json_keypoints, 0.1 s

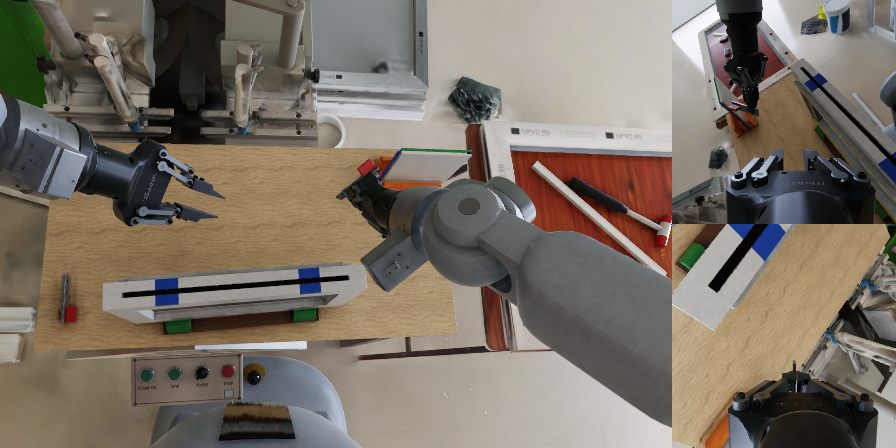R 391 -120 367, 44 27 -85, 61 61 51, 3. L 334 61 455, 2 -69 -72, -87 35 -35, 24. Camera 142 9 1068, 27 -15 -95, 0 -99 16
{"right": {"points": [338.3, -152.4, 469.8, 384.2, -126.9, 361.3, 398.5, -112.7, 373.2]}, "left": {"points": [332.4, 144.7, 541.6, 315.5, 68.9, 447.5, 353.4, 53.8, 463.0]}}

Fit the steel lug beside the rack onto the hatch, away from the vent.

{"right": {"points": [330.0, -139.0, 484.5, 383.2, -104.6, 382.1, 392.7, -91.2, 393.5]}, "left": {"points": [327.7, 140.5, 550.3, 319.8, 68.3, 452.3, 354.2, 50.0, 472.9]}}
